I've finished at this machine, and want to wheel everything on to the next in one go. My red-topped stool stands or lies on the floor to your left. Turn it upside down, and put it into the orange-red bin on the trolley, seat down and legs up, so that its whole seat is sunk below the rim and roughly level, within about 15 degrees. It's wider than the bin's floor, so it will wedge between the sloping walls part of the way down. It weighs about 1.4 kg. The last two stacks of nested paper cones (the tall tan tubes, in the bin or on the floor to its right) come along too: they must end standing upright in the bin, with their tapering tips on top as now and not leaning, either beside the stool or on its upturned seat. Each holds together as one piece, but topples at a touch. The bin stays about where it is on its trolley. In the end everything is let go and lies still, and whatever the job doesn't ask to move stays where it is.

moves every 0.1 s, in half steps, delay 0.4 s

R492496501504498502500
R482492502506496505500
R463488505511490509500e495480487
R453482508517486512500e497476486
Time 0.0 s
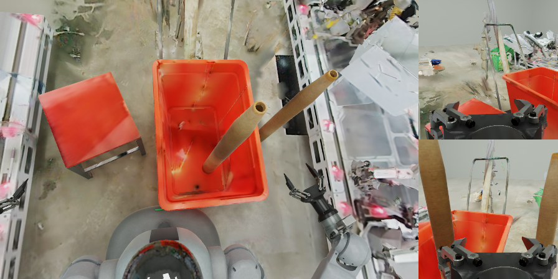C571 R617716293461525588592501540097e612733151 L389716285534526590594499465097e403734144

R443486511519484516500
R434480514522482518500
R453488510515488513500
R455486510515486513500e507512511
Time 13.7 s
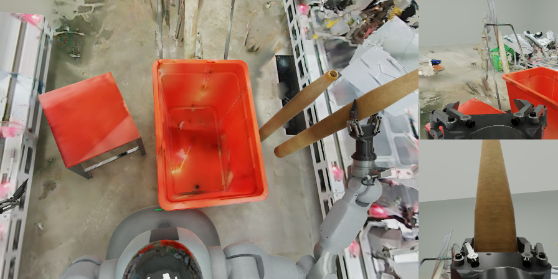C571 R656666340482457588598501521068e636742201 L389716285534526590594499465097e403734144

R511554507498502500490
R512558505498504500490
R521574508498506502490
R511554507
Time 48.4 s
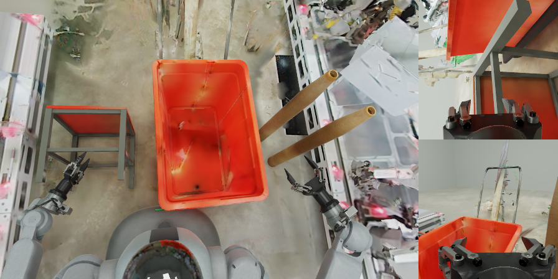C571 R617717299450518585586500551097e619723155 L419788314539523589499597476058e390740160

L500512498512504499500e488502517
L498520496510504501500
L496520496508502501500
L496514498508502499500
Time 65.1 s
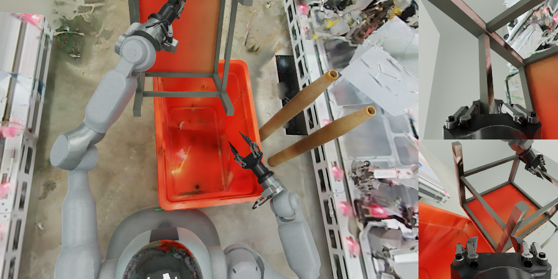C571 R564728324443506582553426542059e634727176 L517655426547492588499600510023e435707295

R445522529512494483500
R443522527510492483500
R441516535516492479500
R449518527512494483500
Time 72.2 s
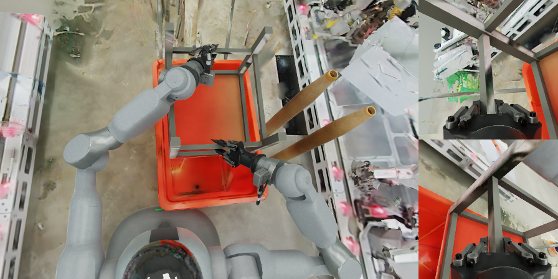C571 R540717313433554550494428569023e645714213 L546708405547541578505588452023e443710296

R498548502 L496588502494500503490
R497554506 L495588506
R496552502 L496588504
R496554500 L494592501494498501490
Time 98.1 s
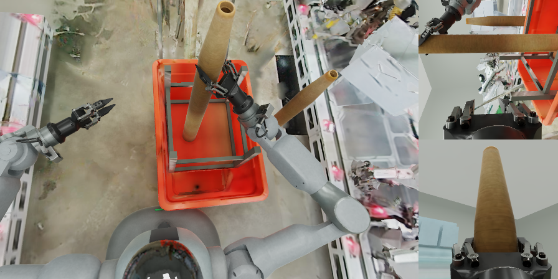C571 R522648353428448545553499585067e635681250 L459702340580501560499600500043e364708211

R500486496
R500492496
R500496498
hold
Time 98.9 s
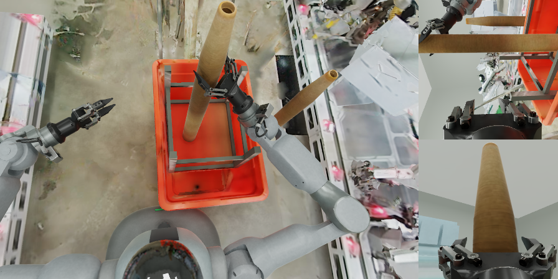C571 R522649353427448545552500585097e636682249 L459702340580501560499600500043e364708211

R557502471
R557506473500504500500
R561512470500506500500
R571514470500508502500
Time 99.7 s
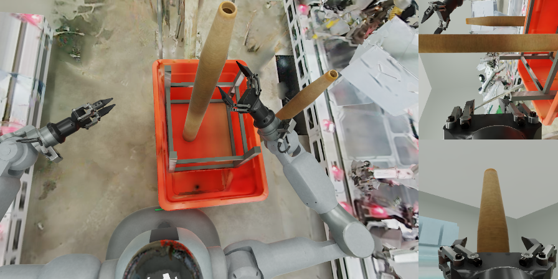C571 R541650342428448546554499584097e643693231 L459702340580501560499600500043e364708211

R543526488498514502500
R543526488498514502500
R553534487498520500500
R566540486498524502500
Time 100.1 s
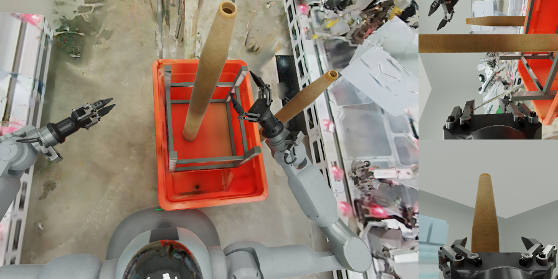C571 R551655339432449553562499578097e645702221 L459702340580501560499600500043e364708211

R543528490500514502500
R543530494498514502500e494518459
R553540495498518500500
R563544492498522500500
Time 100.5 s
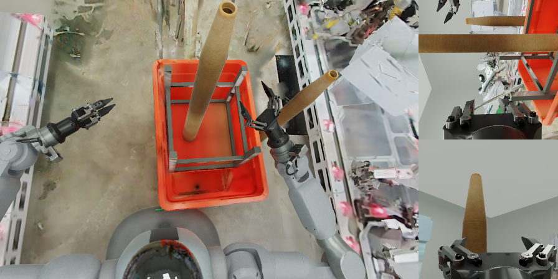C571 R560661337439450562572499570097e645712210 L459702340580501560499600500043e364708211

R543528494500514502500
R540530498500512502500
R550542503498516500500
R564552504496520502500
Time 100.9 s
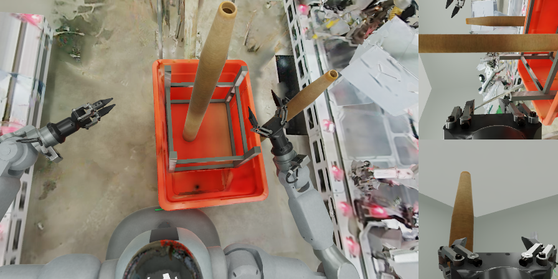C571 R570668336447450569579500561097e644717201 L459702340580501560499600500043e364708211

R542534502498512502500
R540536506498512500500
R551544509498516500500
R565556512496518502500
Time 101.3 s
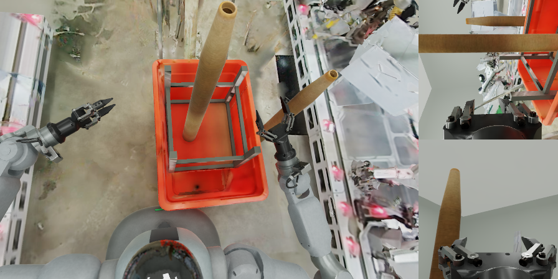C571 R579674335455450574585500552097e642721194 L459702340580501560499600500043e364708211

R542540506496512500500
R541540508496512500500
R551544511498514500500
R563556516498516502500
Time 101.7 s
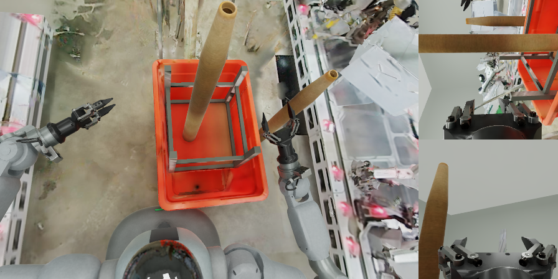C571 R588681336462450578590500544097e640722190 L459702340580501560499600500043e364708211

R543540510498510502500e493524493
R539542512496510500500e491530493
R551544511498514500500
R563556516498516502500
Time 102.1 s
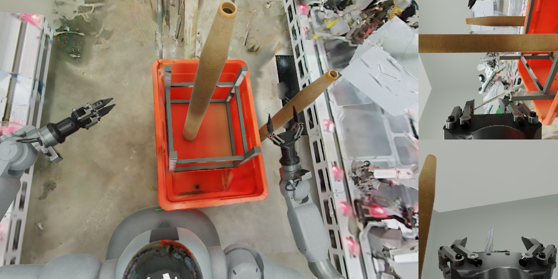C571 R597688338469450581593500536097e639723187 L459702340580501560499600500043e364708211

R541538510498510500500
R537540513496510500500e490532501
R547544516498512500500e488542503
R563558518498514502500
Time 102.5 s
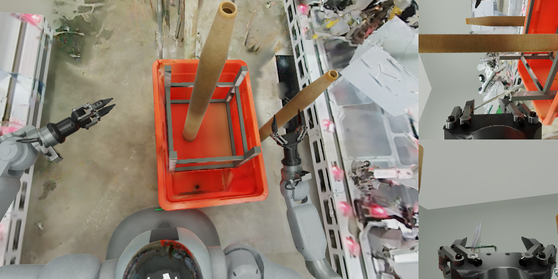C571 R606696340476451584596500528097e638727187 L459702340580501560499600500043e364708211

R543542512498510502500
R539542512498510500500e486540503
R545544514498512500500e479554506
R559556516498514502500
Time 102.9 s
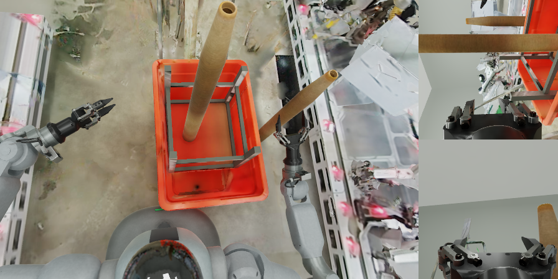C571 R614703342482452586598500521097e637732188 L459702340580501560499600500043e364708211

R557556517498512502500
R556556519496512500500e477554512
R554554519496514500500e467568511
R543540508500510504500
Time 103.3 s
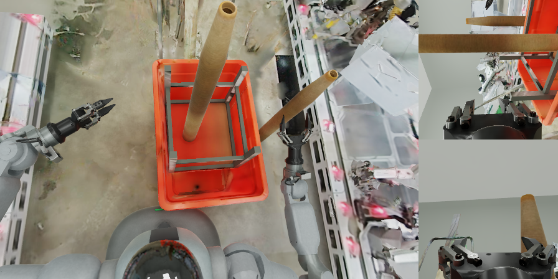C571 R622711345488452587599500514097e635738189 L459702340580501560499600500043e364708211

R533538509498508502500
R529530509498508500500e475542510
R529530509498508502500e469552509
R528526505500506504500
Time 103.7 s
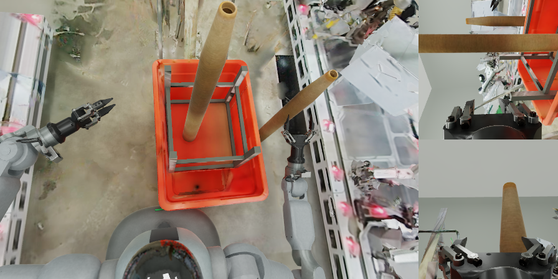C571 R632720349495453588600500506097e631747192 L459702340580501560499600500043e364708211

R522522504
R516518503500504500500e479530506
R514516503e473536506
R512514501
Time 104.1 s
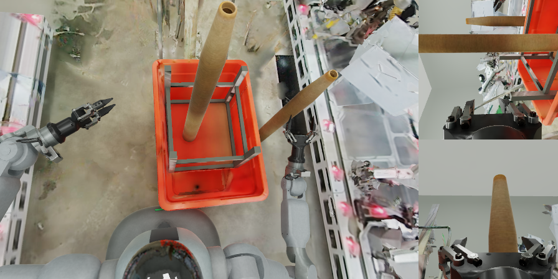C571 R637725350499453588600500501097e627754193 L459702340580501560499600500043e364708211

R514514501
R512512503498504500500
R510512503e480524504
R506510503e477528506
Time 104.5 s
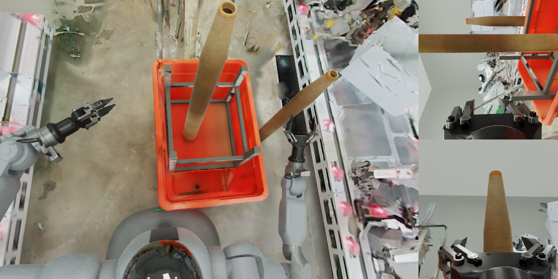C571 R640727351501453588600500499097e624758195 L459702340580501560499600500043e364708211

R508506499
R506506499
R502504500
R502506500
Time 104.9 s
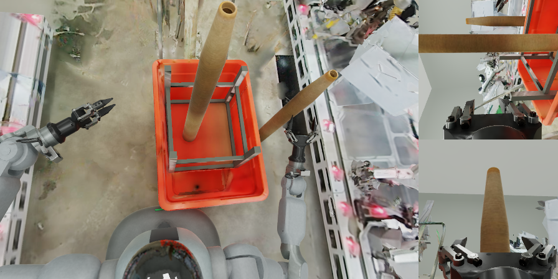C571 R641729352502454589600500498097e622760196 L459702340580501560499600500043e364708211

R502504500
hold
hold
hold
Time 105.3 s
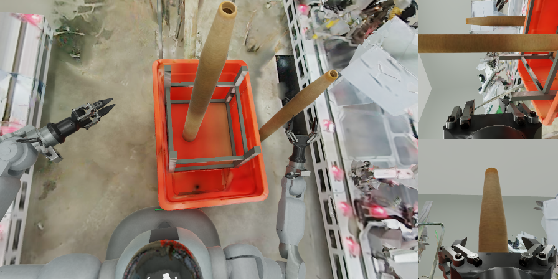C571 R642729352502454589600500497097e621762196 L459702340580501560499600500043e364708211

R500500524
R500500546
R500500564
R502502566e494516568
R503502558e490518561
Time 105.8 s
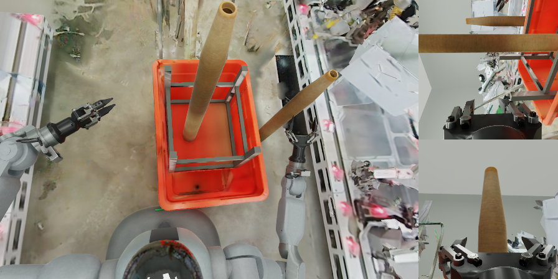C571 R642729352503454589600500497097e621762197 L459702340580501560499600500043e364708211

R503504532
R501506528
R501504530
R501502530
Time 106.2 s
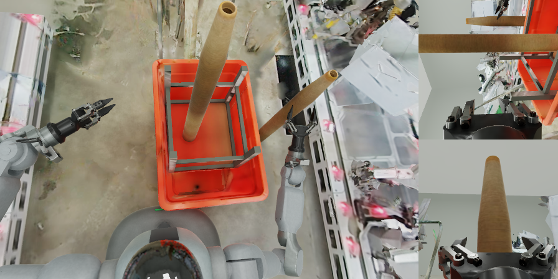C571 R642728364502453588600500497097e621764208 L459702340580501560499600500043e364708211

R502504524
R500502518
R499502514
R499502514
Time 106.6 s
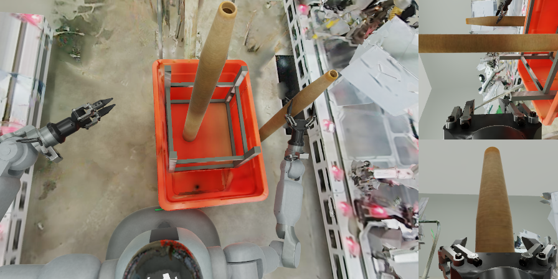C571 R643728370503453588600500497097e620766215 L459702340580501560499600500043e364708211

R501502512e491508515
R501502512e491508513
R503502510
R501500508
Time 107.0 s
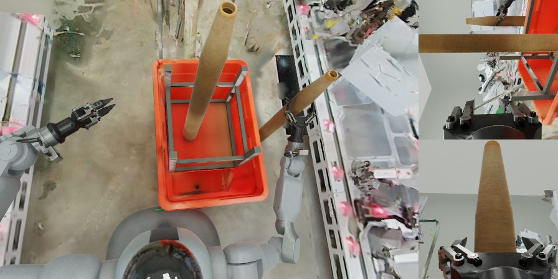C571 R643728374503454589600500497097e620766219 L459702340580501560499600500043e364708211

R500502504500500500460
R500502502500500500460
R500502502500500500460
R498500500500500500460
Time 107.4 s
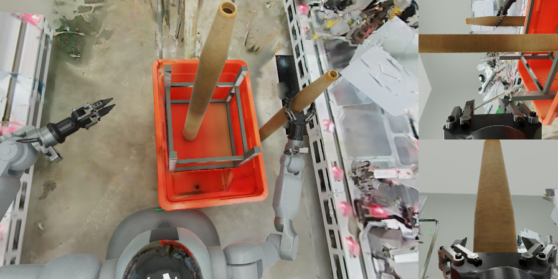C571 R643728376503454589600500497097e619767221 L459702340580501560499600500043e364708211

R498500500500500500460
R498500500500500500460
R498500500500500500460
hold
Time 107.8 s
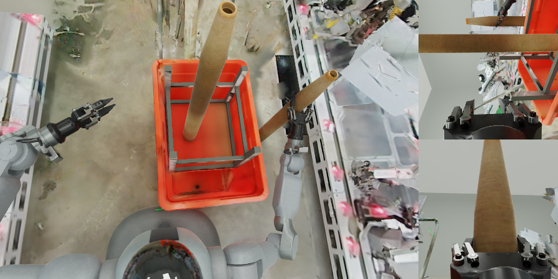C571 R643729377503454589600500497067e619767222 L459702340580501560499600500043e364708211

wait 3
R500486500
R500472500
R500444498
R501416494
R494382483508494499490
R490360477510492497490
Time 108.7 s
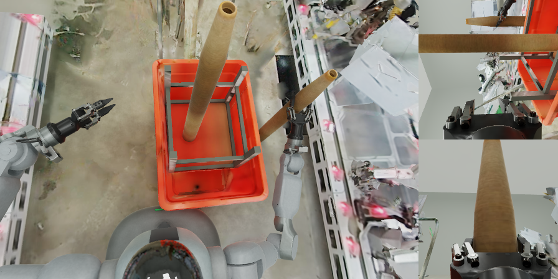C571 R642729377503455589600500497068e619766221 L459702340580501560499600500043e364708211

R485350470509488495490
R479346466508486497490
R477342464508486497490e526468502
R475342462508486497490e523468508
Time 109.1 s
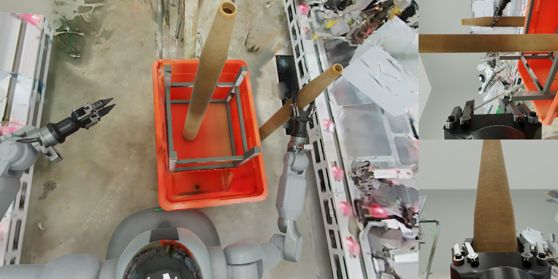C571 R642719377501457590600502500067e622763220 L459702340580501560499600500043e364708211

R480340460510486497490
R478338460510486497490
R478340460510486497490
R476342458510486497490
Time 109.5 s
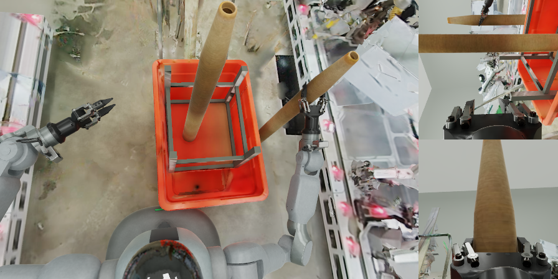C571 R637697373492458590600502509067e628756219 L459702340580501560499600500043e364708211

R478346458508486497490
R478346458508486497490
R480346458508486497490
R484350458508488497490
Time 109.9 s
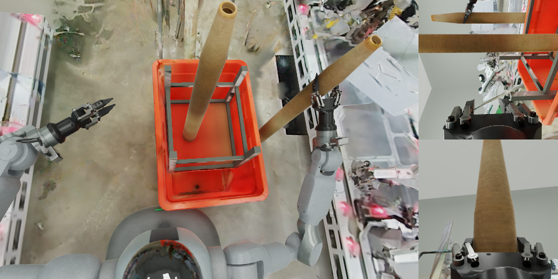C571 R633673368483457589598503520067e633748222 L459702340580501560499600500043e364708211

R482358460506488499490
R481360462506488499490
R481364462506488497490
R485368462506488497490
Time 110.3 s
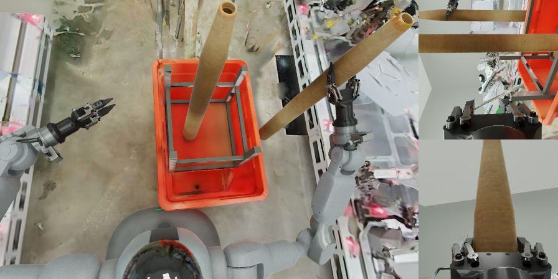C571 R628648362473456586595502531067e639735225 L459702340580501560499600500043e364708211

R489372465504490496490
R495380469501496492490
R491382471503494494490
R485374462508492497490
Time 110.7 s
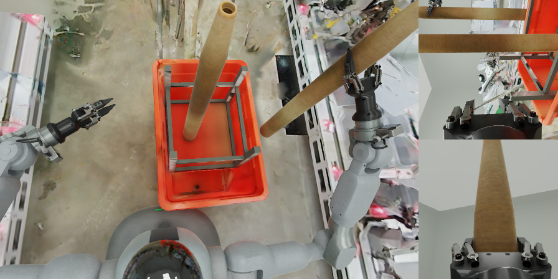C571 R622624356464454581591503542067e644714224 L459702340580501560499600500043e364708211

R493398467508496499490
R494424473506496499490
R498450480506498501490
R503464484506500501490
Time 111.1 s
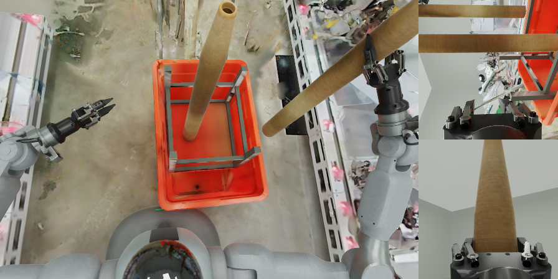C571 R619606353457456579587502549067e643682213 L459702340580501560499600500043e364708211

R503470484506500501490
R502470482506500501490
R500470482508500501490
R500468482508500501490
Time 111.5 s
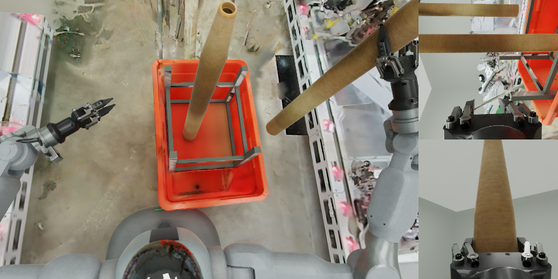C571 R618597351455456578586501551067e641674214 L459702340580501560499600500043e364708211

R501474486
R501486492
R501494494
R500496496
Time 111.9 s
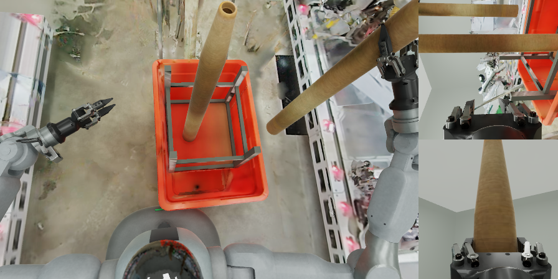C571 R618596350455456577586501551067e641674214 L459702340580501560499600500043e364708211

hold
hold
hold
R486502503500496500490
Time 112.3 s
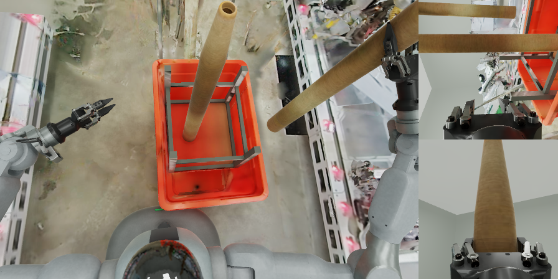C571 R618594349455454576586500551067e641674214 L459702340580501560499600500043e364708211

R472500503500492500490
R449500505498488498490
R433498506498484498490
R423498507500480498490
R421500509500480498490
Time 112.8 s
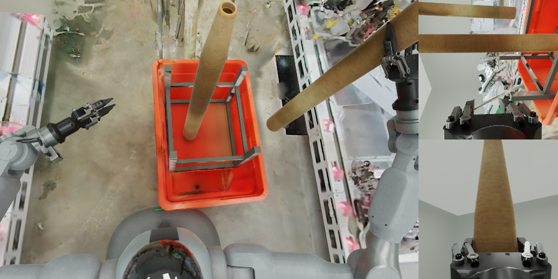C571 R617594349454454576585500552067e640673214 L459702340580501560499600500043e364708211

R437500508498486498490
R435498506498484498490
R429498507500482498490
R425498509500482498490
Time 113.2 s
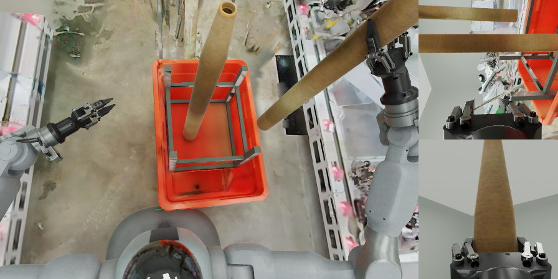C571 R604594350445454570578500562067e639670217 L459702340580501560499600500043e364708211

R455498506500490498490
R455496506500488498490
R443498509498484500490
R427500509498482498490e484484539
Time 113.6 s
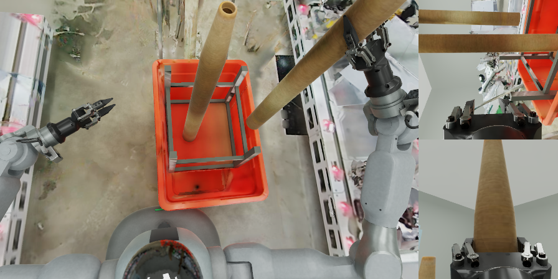C571 R590594351436455562570499571067e636665222 L459702340580501560499600500043e364708211

R453496504500488498490e492494525
R457496504500488500490
R447500507500484500490
R425504509498482498490
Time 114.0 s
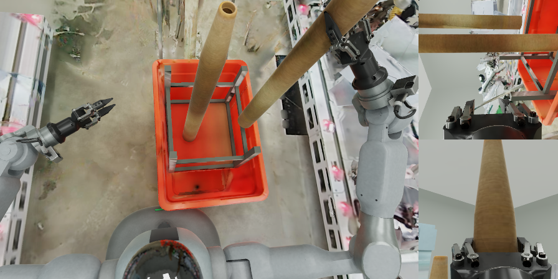C571 R579594353429456556562499578067e634661227 L459702340580501560499600500043e364708211

R455502508498490498490
R469520505500492500490
R471544507500492502490
R461560508496488500490
